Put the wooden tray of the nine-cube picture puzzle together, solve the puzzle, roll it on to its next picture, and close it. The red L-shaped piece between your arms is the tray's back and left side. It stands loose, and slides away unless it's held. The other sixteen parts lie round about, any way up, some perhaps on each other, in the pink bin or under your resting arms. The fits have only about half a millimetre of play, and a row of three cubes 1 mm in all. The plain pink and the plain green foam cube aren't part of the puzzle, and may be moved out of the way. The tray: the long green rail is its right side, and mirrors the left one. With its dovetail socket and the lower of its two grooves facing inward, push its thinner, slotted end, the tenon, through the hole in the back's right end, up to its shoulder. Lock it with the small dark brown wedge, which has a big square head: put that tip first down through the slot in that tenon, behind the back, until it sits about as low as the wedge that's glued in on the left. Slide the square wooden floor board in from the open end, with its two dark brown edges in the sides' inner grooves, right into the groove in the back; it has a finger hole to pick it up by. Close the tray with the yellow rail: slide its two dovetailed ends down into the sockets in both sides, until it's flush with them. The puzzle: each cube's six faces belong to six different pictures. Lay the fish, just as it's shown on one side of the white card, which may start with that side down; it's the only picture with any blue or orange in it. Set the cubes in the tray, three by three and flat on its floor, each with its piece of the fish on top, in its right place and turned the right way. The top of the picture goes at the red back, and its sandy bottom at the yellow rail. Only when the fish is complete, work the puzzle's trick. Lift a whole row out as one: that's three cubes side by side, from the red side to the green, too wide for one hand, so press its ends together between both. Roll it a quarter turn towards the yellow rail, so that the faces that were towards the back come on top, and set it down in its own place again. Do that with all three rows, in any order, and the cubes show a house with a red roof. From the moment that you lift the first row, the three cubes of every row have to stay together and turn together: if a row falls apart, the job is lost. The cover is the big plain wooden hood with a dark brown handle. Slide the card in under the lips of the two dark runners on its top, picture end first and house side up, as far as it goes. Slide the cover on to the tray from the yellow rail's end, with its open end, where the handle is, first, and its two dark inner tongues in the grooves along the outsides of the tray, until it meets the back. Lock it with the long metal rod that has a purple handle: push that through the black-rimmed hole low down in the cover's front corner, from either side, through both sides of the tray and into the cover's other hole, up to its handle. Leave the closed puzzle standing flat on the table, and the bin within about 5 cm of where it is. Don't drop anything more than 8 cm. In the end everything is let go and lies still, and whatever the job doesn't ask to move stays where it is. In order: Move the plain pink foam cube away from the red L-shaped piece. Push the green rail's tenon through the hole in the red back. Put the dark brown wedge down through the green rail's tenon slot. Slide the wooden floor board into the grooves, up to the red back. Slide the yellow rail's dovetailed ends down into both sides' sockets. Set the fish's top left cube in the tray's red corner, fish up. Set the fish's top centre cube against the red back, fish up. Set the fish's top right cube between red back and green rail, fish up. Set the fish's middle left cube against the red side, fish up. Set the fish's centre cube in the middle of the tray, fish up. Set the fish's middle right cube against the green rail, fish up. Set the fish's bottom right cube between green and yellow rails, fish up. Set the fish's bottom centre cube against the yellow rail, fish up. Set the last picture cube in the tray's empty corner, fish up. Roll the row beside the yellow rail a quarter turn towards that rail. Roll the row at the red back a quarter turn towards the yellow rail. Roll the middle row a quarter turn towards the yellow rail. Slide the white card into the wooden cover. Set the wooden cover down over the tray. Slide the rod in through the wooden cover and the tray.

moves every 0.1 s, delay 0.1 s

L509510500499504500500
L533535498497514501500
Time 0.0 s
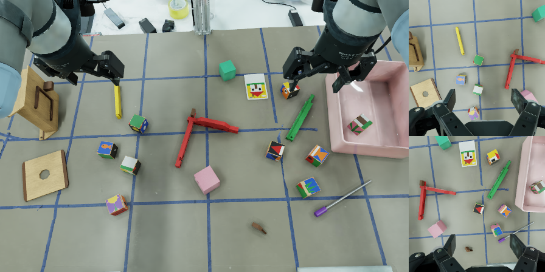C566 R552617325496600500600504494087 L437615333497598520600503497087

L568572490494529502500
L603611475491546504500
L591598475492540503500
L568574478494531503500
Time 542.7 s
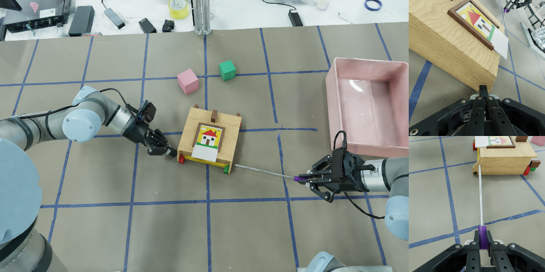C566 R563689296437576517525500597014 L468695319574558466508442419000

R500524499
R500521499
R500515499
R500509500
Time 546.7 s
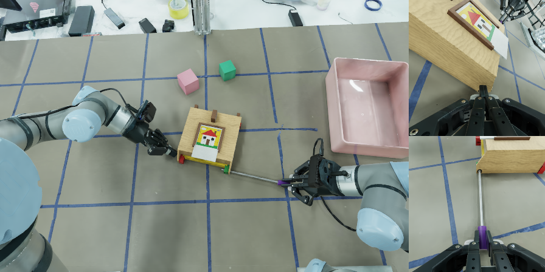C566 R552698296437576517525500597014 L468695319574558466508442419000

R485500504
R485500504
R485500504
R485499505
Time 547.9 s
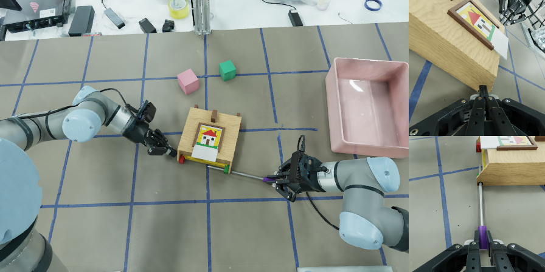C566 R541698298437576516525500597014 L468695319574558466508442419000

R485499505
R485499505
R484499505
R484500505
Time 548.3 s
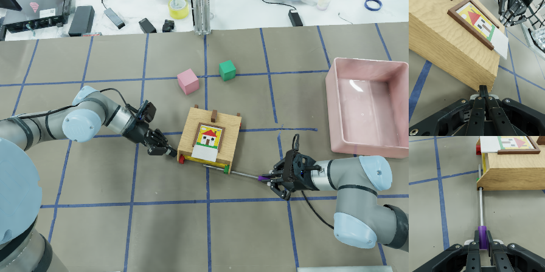C566 R537698299437576516525500597014 L468695319574558466508442419000

R484500504
R485500504
R485500504
R485500505
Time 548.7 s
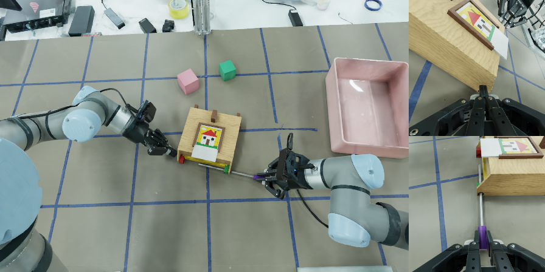C566 R533698300437576517525500597014 L468695319574558466508442419000

R485500505
R485500505
R485500505
R485499505
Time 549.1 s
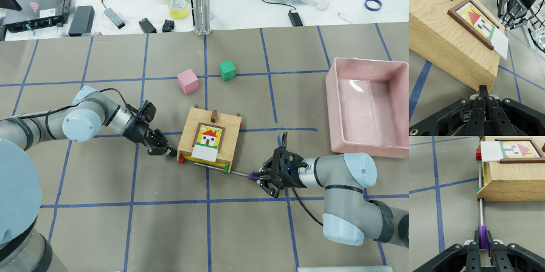C566 R529698301437576516525500597014 L468695319574558466508442419000

R485499505
R485500505
R485500505
R486500504
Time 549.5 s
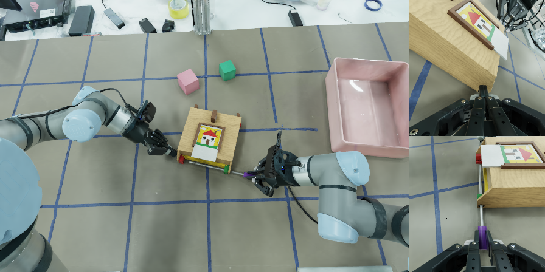C566 R525698302437576516525500597015 L468695319574558466508442419000

R487500504
R489500503
R492500503
R493500503
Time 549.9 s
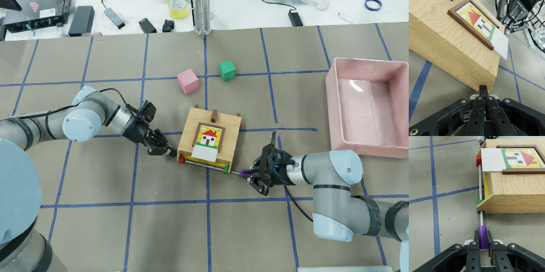C566 R523698303437576516525500597014 L468695319574558466508442419000

R494500502
R495500502
R495500502
R495500502
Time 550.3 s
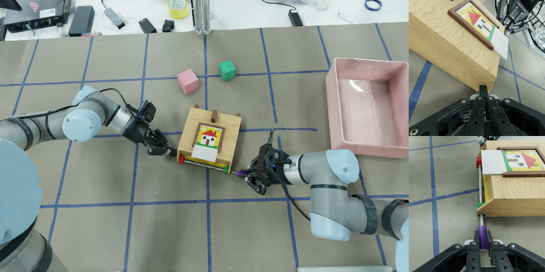C566 R521698303437576516525500597014 L468695319574558466508442419000

R495500502
R494500503
R493500503
R494500503
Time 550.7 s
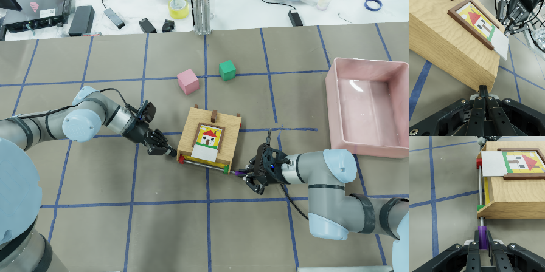C566 R520698304437576516525500597015 L468695319574558466508442419000

R494500503
R494500503
R495500502
R495500502
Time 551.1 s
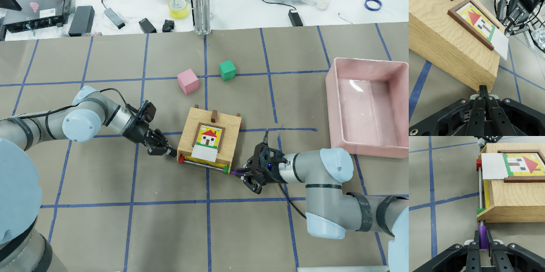C566 R518698304437576516525500597015 L468695319574558466508442419000

R495500502
R495500502
R495500502
R497500502
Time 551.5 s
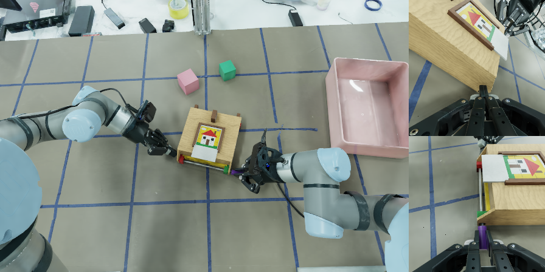C566 R517698305437576516525500597015 L468695319574558466508442419000

R497500502
R497500502
R497500502
R497500502
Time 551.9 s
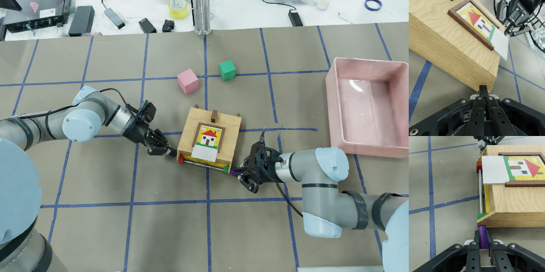C566 R516698305437576516525500597015 L468695319574558466508442419000

R497500502
R497500502
R496500502
R496500502
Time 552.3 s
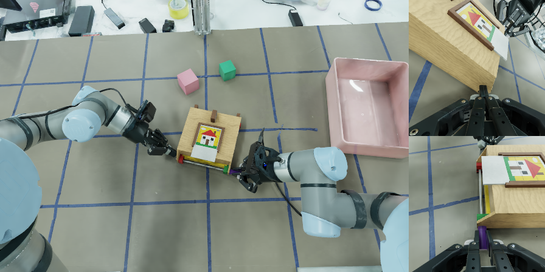C566 R515698305437576517525500597015 L468695319574558466508442419000

R500500500
R500500500
R501499499
hold
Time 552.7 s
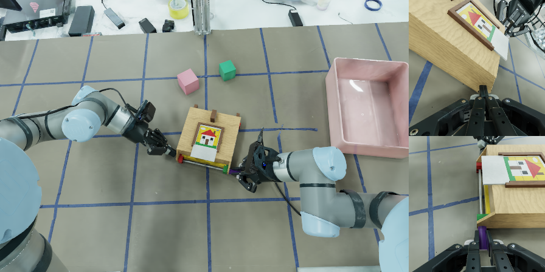C566 R515698305437576517525500597014 L468695319574558466508442419000

hold
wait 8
L495491502
L489482504
L480464509
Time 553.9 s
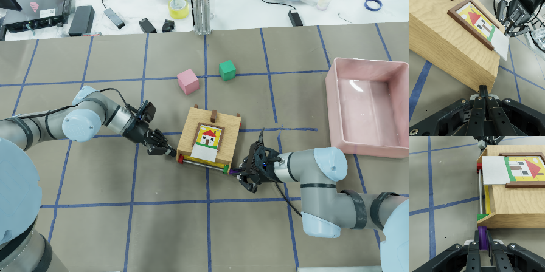C566 R515698305437576516525500597015 L468695319574557466508442419000

L471448513
L473437512501500500540
L477430510501500500540
L485445507500500500540
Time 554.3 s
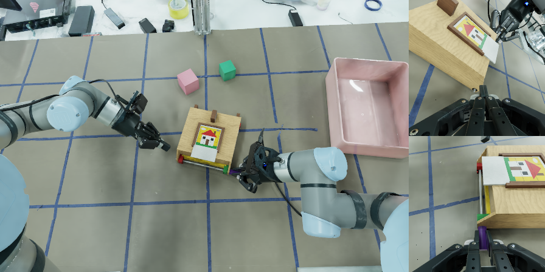C566 R515698305437576516525500597015 L462682322575557466508442419000

L490461504500500500540
L494478503500500500540
L496489502500500500540
L498494501501500501540
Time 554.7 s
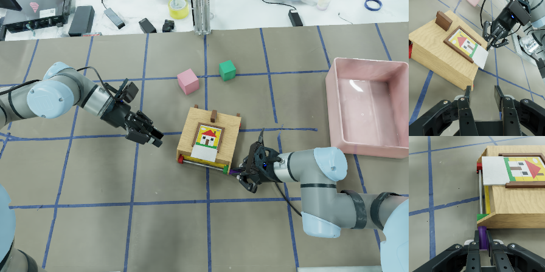C566 R515698305437576517525500597015 L461673323575557466508442419040

L498497501501500501540
L498498501501500501538
L499499501500500500524
L499500501500500500511
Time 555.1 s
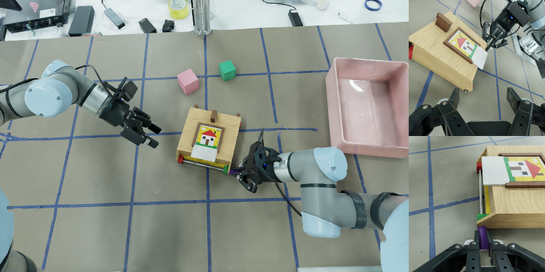C566 R515698305437576517525500597015 L460673323574558466508442419080

L499500500500500500508
hold
hold
hold
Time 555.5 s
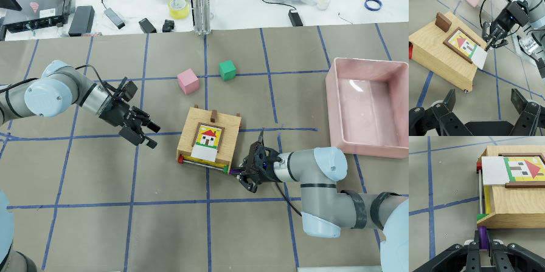C566 R515698305437576517525500597015 L460673323574557466508442419088

hold
R500501500500500500516
R500501500500500500516
R500501500500500500516
R500500500500500500516
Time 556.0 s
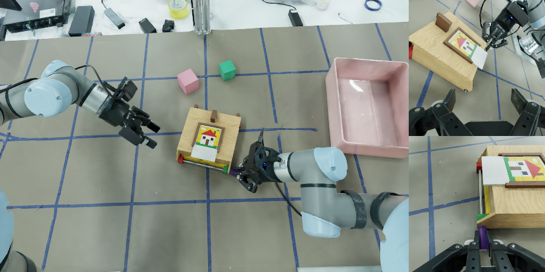C566 R515698305437576517525500597020 L460673323575557466508442419088

R500500500500500500511
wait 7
R506493498
R512486497
R523471494
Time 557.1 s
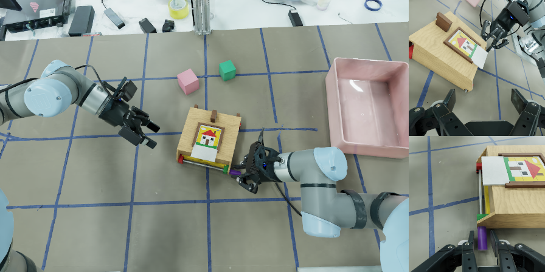C566 R516697305437576517525500597031 L460673323574558466508442419088

R531459492
R529446492500500500540
R524437493500500500540
R516449494500500500540
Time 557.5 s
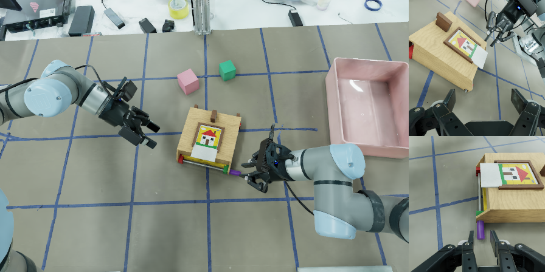C566 R522687303437576516525500597031 L460673323574558466508442419088

R509464497500500500540
R505479498500500500540
R502489499500500500527
R501495500500500500516
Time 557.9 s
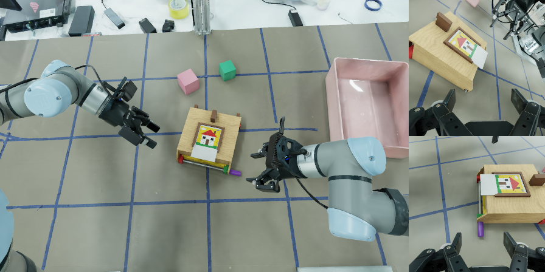C566 R524679302437576516525500597070 L460673323574558466508442419088

R501497500500500500517
R501499500500500500506
hold
hold
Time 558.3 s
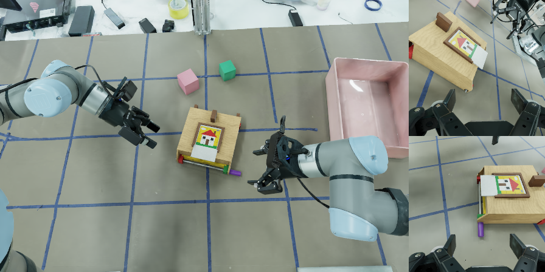C566 R525678302437576516525500597087 L460673323574558466508442419088

hold
hold
hold
hold
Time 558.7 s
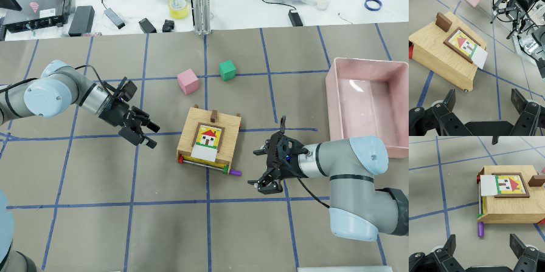C566 R525678302437576516525500597087 L460673323574558466508442419088

hold
hold
hold
hold
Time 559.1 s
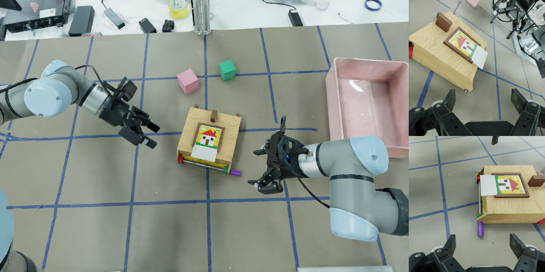C566 R525678302437576516525500597087 L460673323574558466508442419088

hold
hold
hold
hold
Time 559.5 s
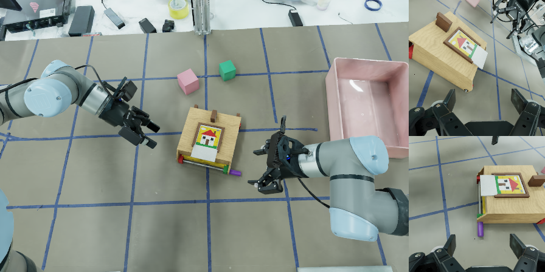C566 R525678302437576516525500597087 L460673323574558466508442419088

done
